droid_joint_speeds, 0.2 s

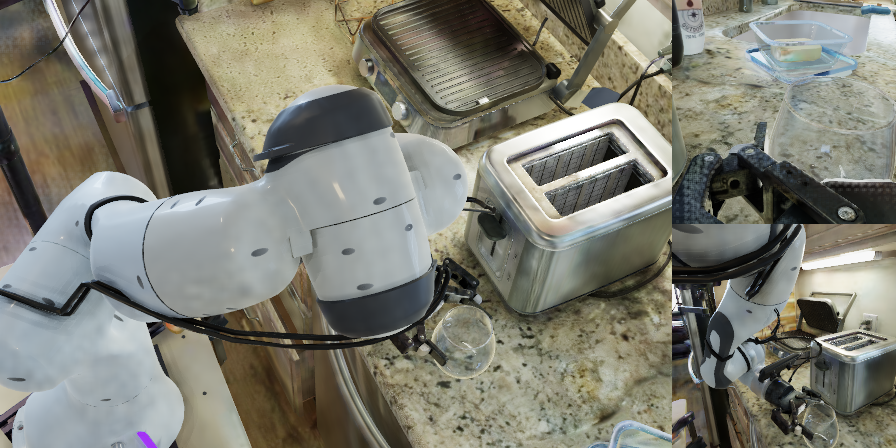R joints -46 53 57 -145 -116 63 -18, 438 -123 59, 33 -92 -19, -94 -35 3, 87. Camera 47 -547 1052, 25 55 -80, 91 -42 0

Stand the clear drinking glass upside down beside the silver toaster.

[0.01, -0.01, -0.01, 0.00, 0.01, 0.01, 0.02, 0.00]
